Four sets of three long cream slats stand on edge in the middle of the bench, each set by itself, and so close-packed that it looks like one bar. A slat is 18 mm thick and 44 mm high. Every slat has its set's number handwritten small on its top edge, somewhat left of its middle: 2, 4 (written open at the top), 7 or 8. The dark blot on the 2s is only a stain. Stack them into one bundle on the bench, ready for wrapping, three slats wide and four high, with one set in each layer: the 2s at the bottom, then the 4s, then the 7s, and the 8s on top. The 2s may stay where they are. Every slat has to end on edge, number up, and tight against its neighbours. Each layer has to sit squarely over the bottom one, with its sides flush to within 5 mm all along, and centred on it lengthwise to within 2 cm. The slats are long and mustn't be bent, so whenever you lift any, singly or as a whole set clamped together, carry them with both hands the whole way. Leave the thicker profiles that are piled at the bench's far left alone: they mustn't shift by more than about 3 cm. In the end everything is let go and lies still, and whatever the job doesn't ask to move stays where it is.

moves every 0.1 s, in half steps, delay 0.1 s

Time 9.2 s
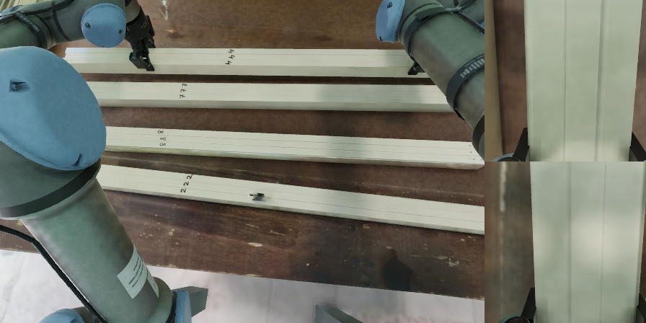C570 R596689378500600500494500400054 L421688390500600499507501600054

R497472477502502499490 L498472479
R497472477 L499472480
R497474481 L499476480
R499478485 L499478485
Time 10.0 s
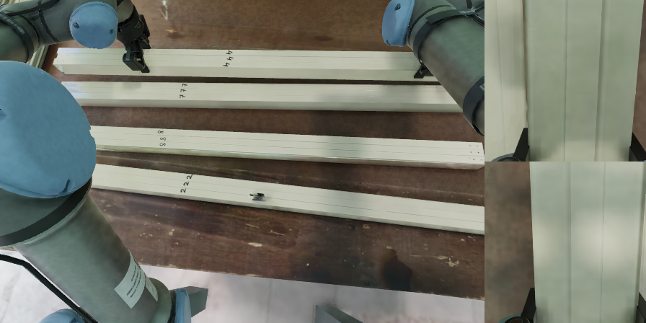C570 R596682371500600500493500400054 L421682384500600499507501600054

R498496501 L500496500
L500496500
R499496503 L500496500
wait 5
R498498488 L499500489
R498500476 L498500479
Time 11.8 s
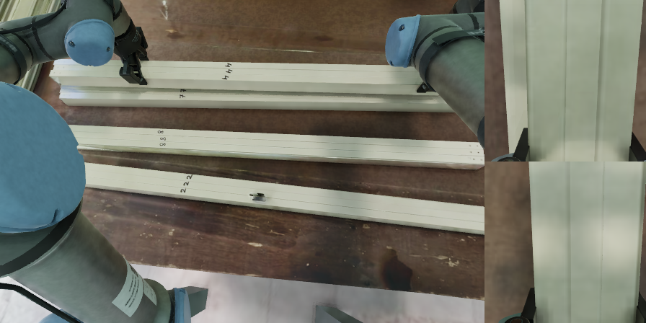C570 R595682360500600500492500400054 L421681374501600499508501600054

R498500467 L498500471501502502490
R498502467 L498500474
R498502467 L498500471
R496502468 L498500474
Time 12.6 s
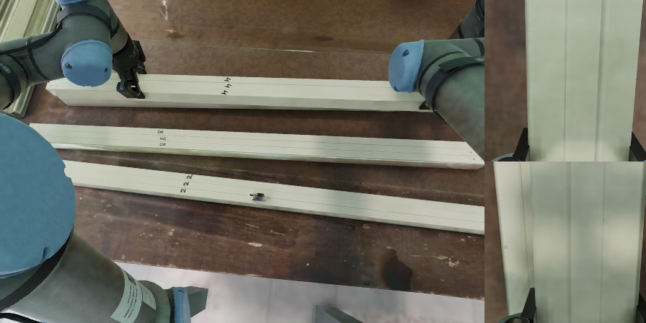C570 R595681348500600500491500400054 L420681363500600500508500600054

R498502467 L498500471500502500490
R498502467 L498500471
R498502467 L498500471
R498500467 L499500473
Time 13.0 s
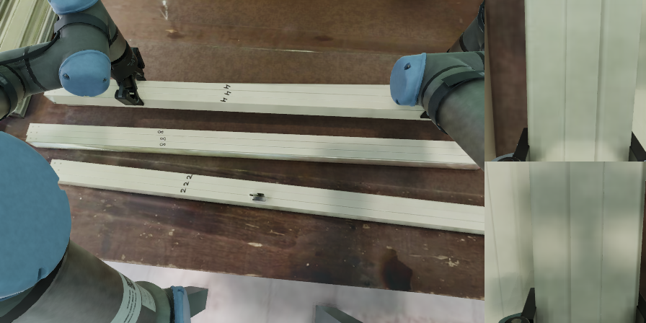C570 R594682342500600500490500400054 L420681358500600500509500600054

R498500467 L499500473
R497500470 L498500476
R497500470 L498500476
R497502470 L498500474
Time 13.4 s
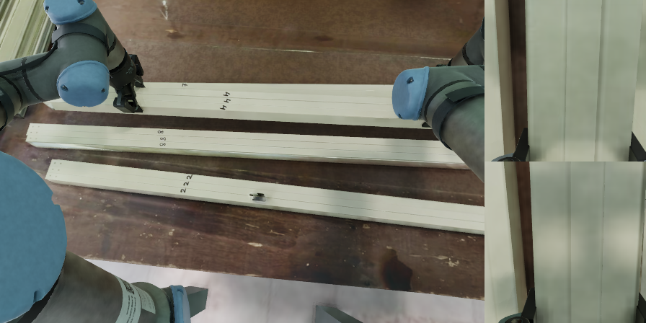C570 R594681336500600500490500400054 L420681353500600500509500600054

R498502467 L498500471500502500490
R496502468498502501490 L498500471
R498500467 L499500473
R498500467 L498500474
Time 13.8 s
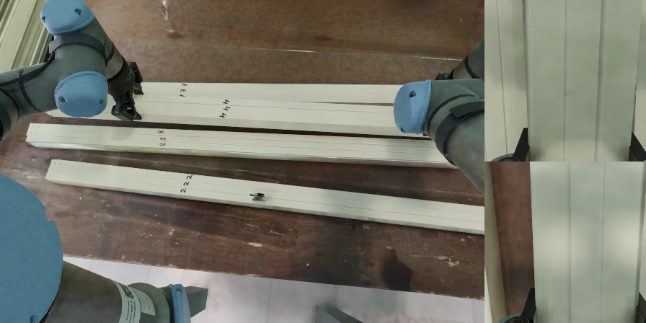C570 R594681331500600500490500401054 L420681348500600500510500600054

R497502465 L498500474
R497502470 L498500476
R497502470 L498500476
R497502470 L498500474502502499490
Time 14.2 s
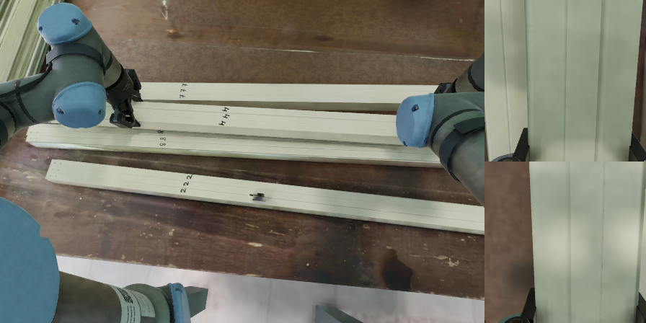C570 R594681325500600500490500401054 L419681343500600500510500600054

R498502467 L498500471
R498502467 L499500473
R497500465 L499500473
R497502465500502500490 L499500473
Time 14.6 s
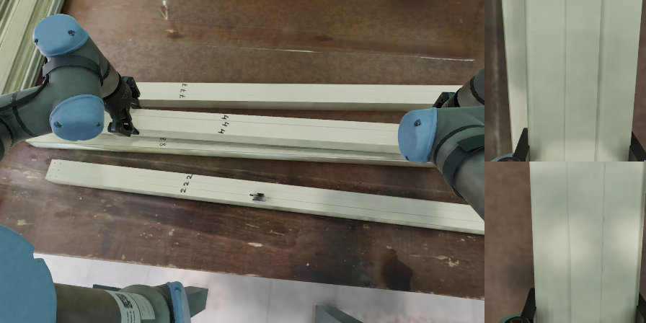C570 R593681319500600500489500401054 L419681338500600500511500599054

R498502467 L498500471
R498502471 L498500476
R498500471 L498500476
R499500469 L498500476500502500490
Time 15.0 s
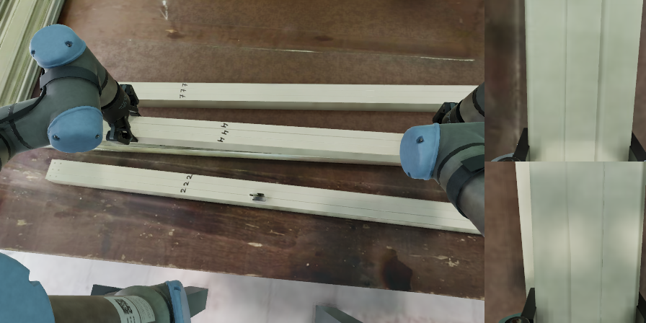C570 R593681314500600500489500401054 L419681333500600500511500599054

R497502465 L498500471
R497502465 L498500471
R498502467 L498500471
R499502469 L499500473
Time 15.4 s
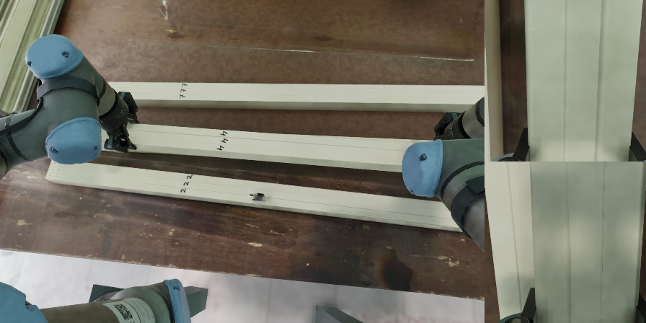C570 R593681308500600500488500401054 L419681328500600500511500599054

R498502471 L498502476
R497502472500502500490 L498502479
R498502479 L499500485
R499502480 L499500485
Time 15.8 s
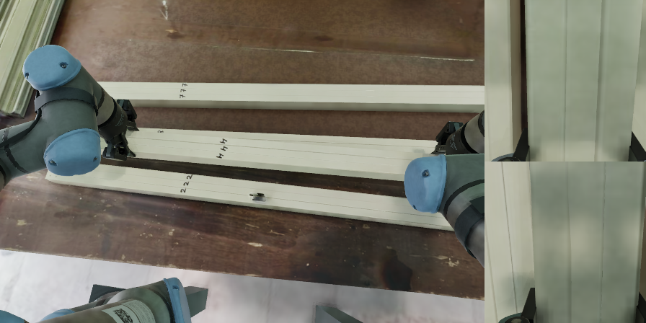C570 R593681302500600500488500401054 L419681323500600500511500599054

R500502482 L499500485
R499502480 L498502483498502501490
R498500483 L500500487
R499502485 L500502487
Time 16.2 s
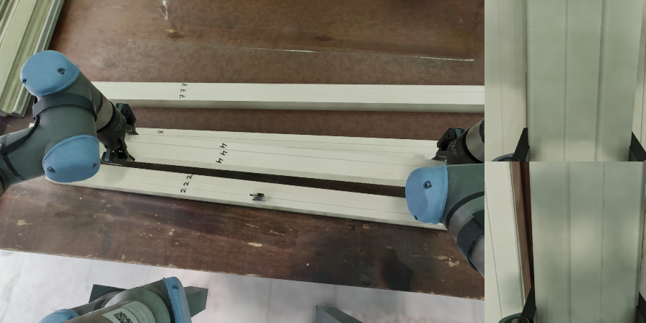C570 R592681299500600500488500401054 L419681321500600500512500599054

R500502487 L500502487
R500502487 L501502488
R498500488 L499500489
R499502489 L500500491
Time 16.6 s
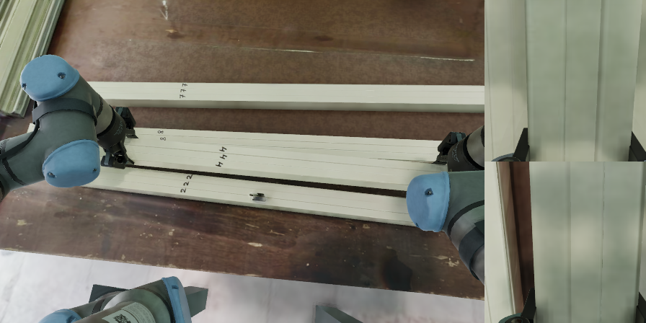C570 R592681297500600500487500401054 L419681319500600500512500599054

R499502489 L500502491
R500502491 L501502493
R500502491 L501502493
R500502491 L499500494
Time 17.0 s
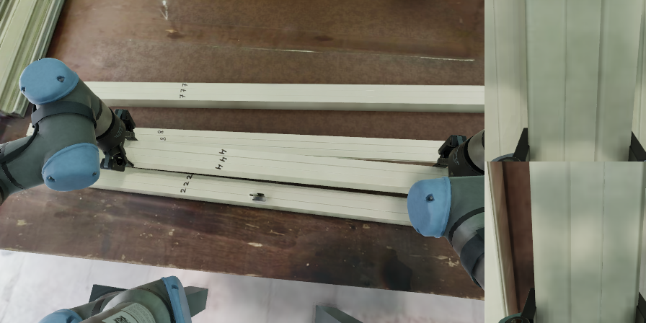C570 R592681296500600500487500401054 L418681317500600500512500599054

R500502491 L499500494
R498502492 L500500496
R500504491 L500502496
R500502491 L500502496
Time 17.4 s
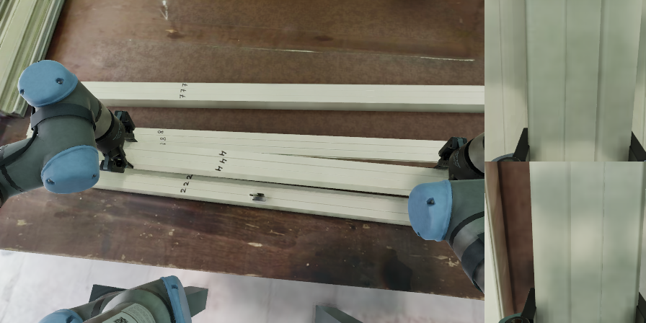C570 R592681294500600500487500401054 L418681316500600500512500599054

R499502494 L499502494
R499502494 L500500496
R499502494 L500500496
R500502491 L500500496
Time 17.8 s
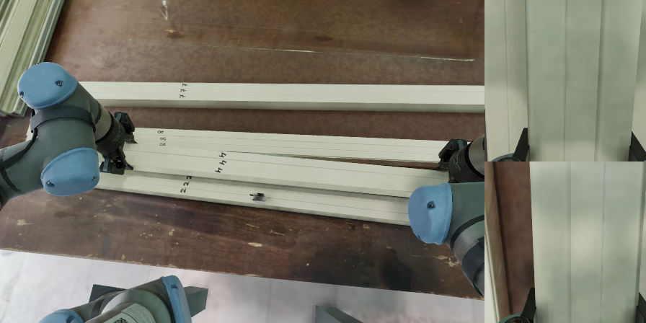C570 R592681293500600500488500401054 L418681315500600500512500599054

R500502491 L499502494
R500504491 L499502494
R500502496
hold
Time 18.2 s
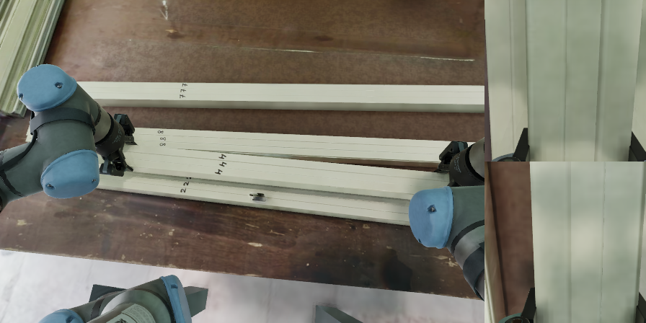C570 R592681292500600500488500401054 L418681315500600500512500599054

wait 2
R500502487 L500502491
R499502478 L500502482
R499502473 L499502478
R498502476500502500490 L499500480
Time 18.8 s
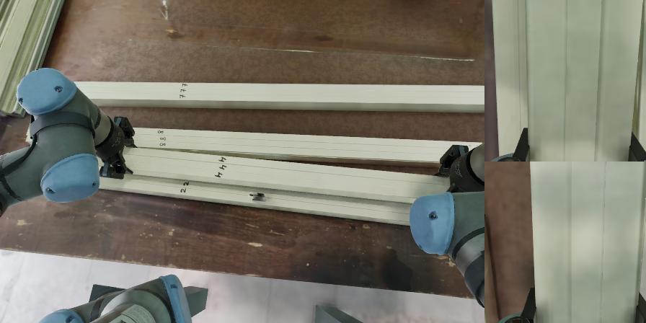C570 R592681290500600500487500401054 L418681312500600500512500599054

R499502478 L500500482500502500490
R498502479 L500500482
R500500482 L500500484
R498500483 L500500487
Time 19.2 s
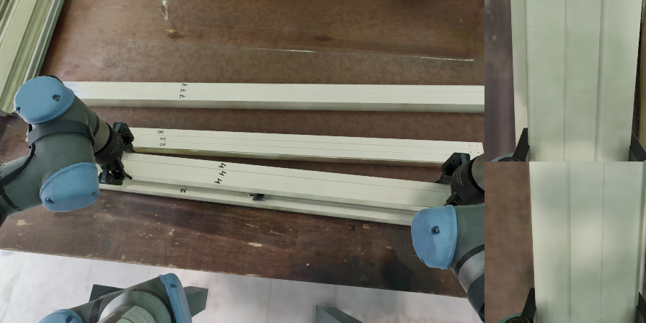C570 R592681286500600500487500401054 L418681309500600500513500599054

R499500485 L500500487
R498502488 L499502489
R500504491 L500504491
R500506491 L501506493
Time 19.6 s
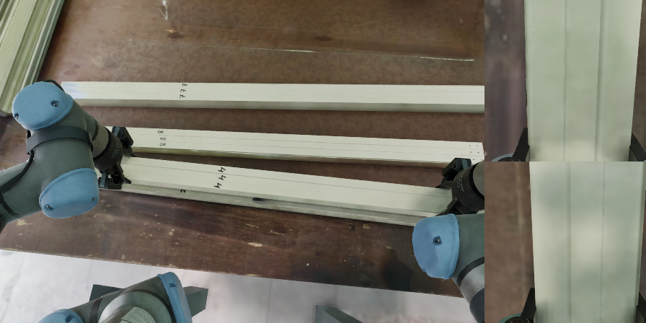C570 R592681284500600500487500401054 L418681307500600500513500599054

R500506491 L501504493
R500506491 L500504496
R499506494 L500504496
R499504494 L500504496
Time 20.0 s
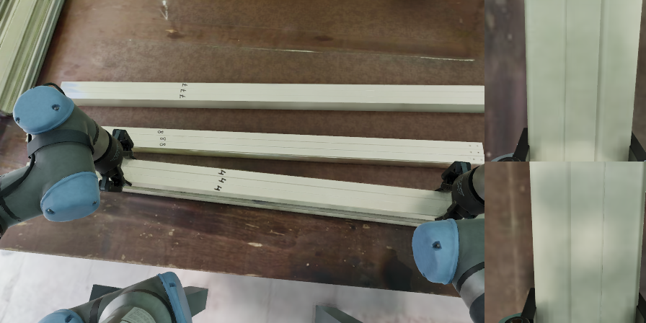C570 R592682282500600500487500401054 L418682306500600500513500599054

R499504494 L500504496
R500504496 L500502496
R501506497 L501504497
R499506498 L500504500
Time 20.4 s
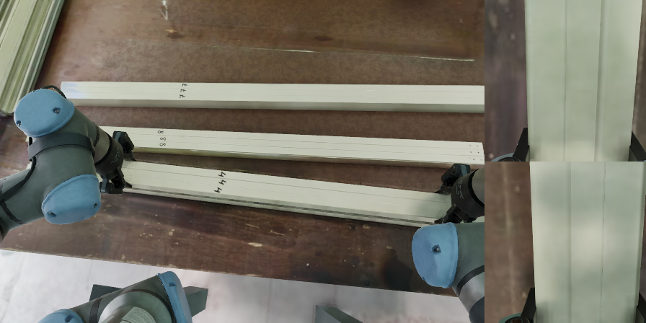C570 R592683281500600500487500401054 L418683305500600500513500599054

R499506498 L500506500
R499508498 L500506500
R499508498 L501506497
R501508497 L501506497
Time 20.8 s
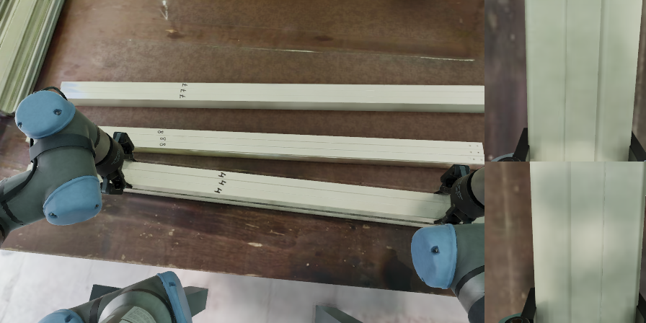C570 R591684281500600500487500401054 L418684305500600500513500599054

R501508497 L501506497
R499508498 L500506500
R499508498 L500506500
R499504498 L500504500
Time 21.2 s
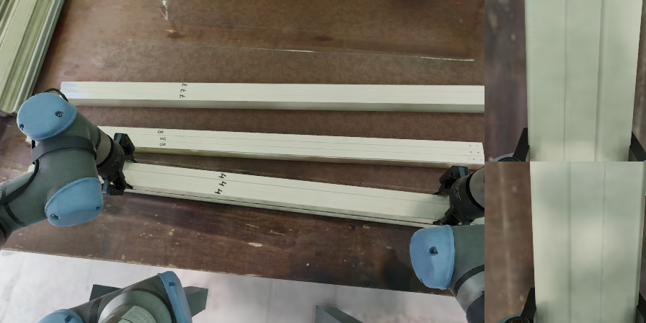C570 R592685281500600500487500401054 L418684305500600500513500599054

hold
hold
hold
R500502500500500500520 L500502500500500500520
R500502500500500500520 L500500500500500500520
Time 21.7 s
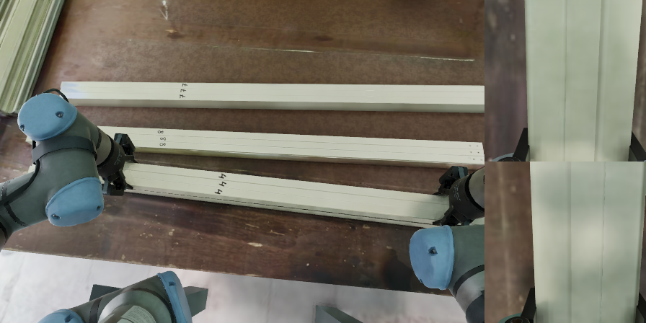C570 R591685281500600500487500401054 L418685305500600500513500599054

R500502500500500500520 L500500500500500500520
R502502499500500500513 L500500500500500500515
R502490499 L500488500
R500476500 L500476500
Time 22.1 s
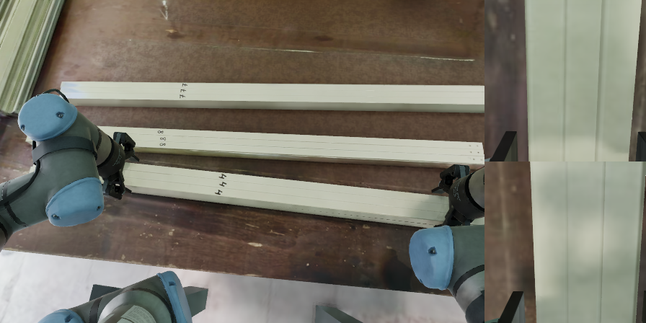C570 R591685281500600500487500401074 L418685304500600500513500599074

R500466500 L500466500
R500466500 L501466502
R500468500 L501466502
R500466500 L500466500
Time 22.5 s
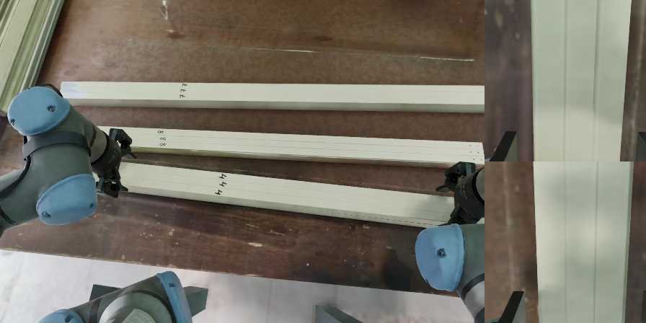C570 R591680281500600500487500401073 L418679304500600500513500599074

R500466500 L500466500
R501472502 L498472501
R501486502 L498484501
R501496502 L500496500
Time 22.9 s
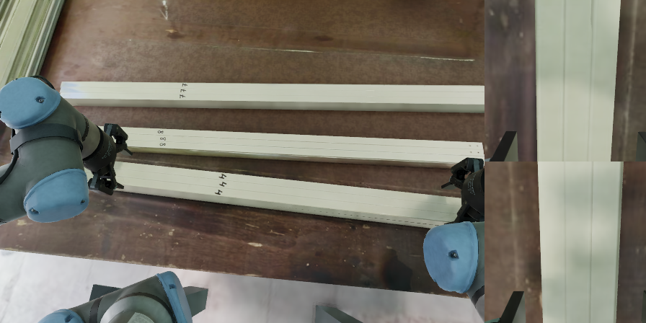C570 R591674281500600500487500401073 L418674304500600500513500599074

hold
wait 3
L498496513
L491488550
L485480603500498500500
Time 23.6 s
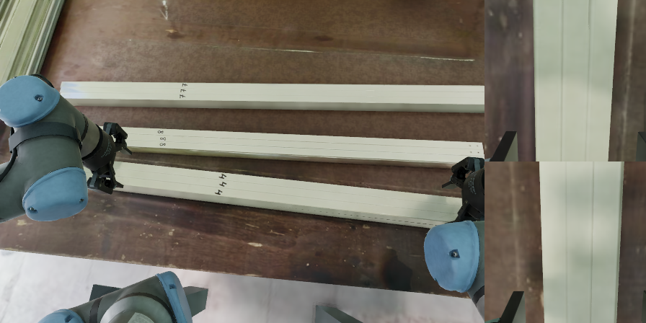C570 R591674281500600500487500401073 L418673306500600500513500599074

L481484651500494500500
L483496684500492500500
L488516699500492500500
L496534697
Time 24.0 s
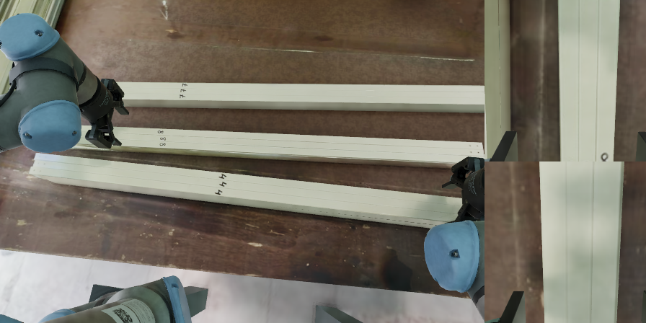C570 R592674281500600500487500401073 L415671334500600500510500600074

L506548676500494500500
L509550640
L509538588
L503518539
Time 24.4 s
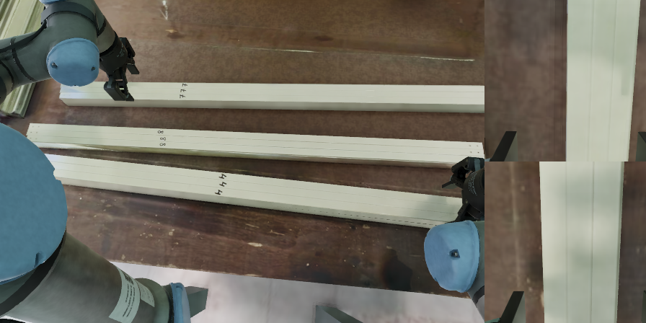C570 R592674281500600500487500401073 L415679364500600500506500600074

L500504509
hold
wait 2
R499496512
R498488544
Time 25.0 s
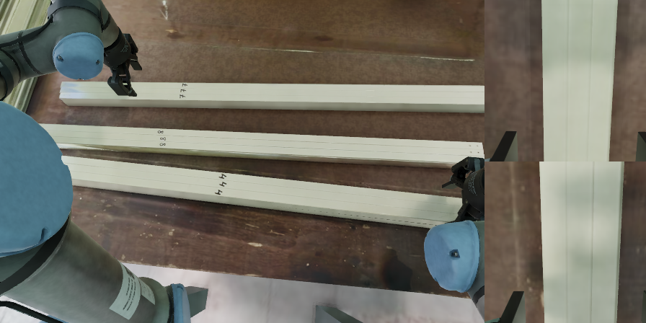C570 R592674281500600500487500401073 L415681367500600500507500600074

R496480590
R496478636500496500500
R496482670
R496496692500494500500
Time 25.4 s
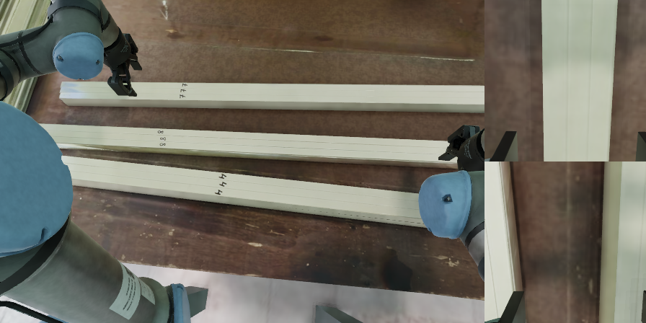C570 R591670299500600501488501401073 L415681367500600500507500600074

R496512701498494501500
R497532699498494501500
R498546683498494501500
R499552655
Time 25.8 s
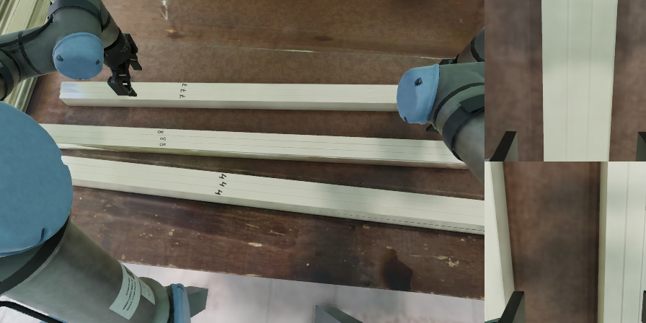C570 R590673336500600500491500400073 L415681367500600500507500600074

R500548618500496500500
R500534572
R500518530
R499506507
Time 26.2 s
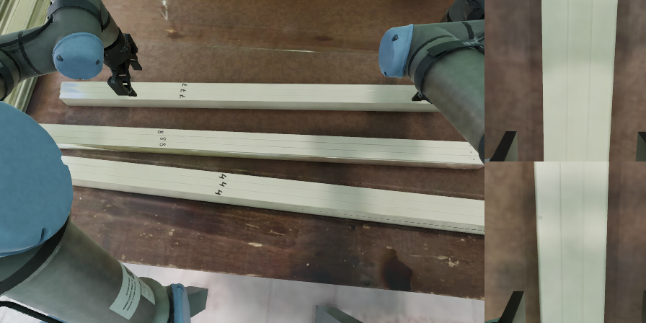C570 R590680356500600500494500400073 L415681367500600500507500600074

hold
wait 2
R500514500 L501512502
R500526500 L500522504
R501534502 L500534504
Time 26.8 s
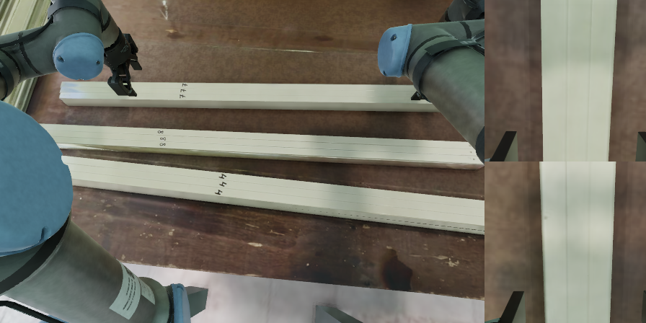C570 R590682357500600500494500400073 L415681368500600500507500600074

R501532502 L501534502
R501532502 L503534501
R500532500 L502534499
R502534499 L502534499
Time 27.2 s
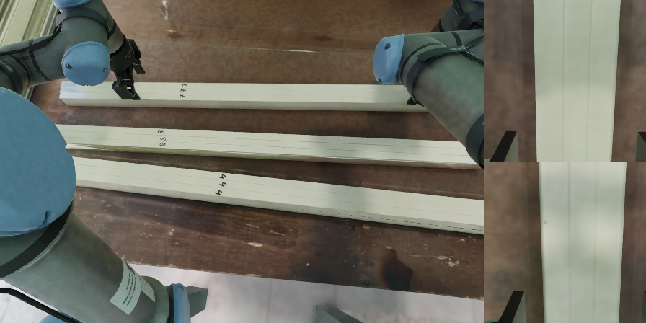C570 R590687357500600500494500400073 L415687368500600500507500600074

R501534497 L500536500
R501534497 L500536500
R500526500 L500530500
R500520500 L502522499
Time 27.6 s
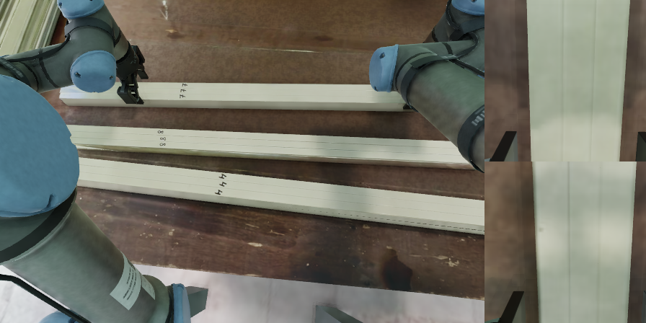C570 R590693357500600500494500400073 L415693368500600500507500600074

R500518500 L500520500
R500516500 L502518499
R500512500 L502514499
R499506498 L502508499
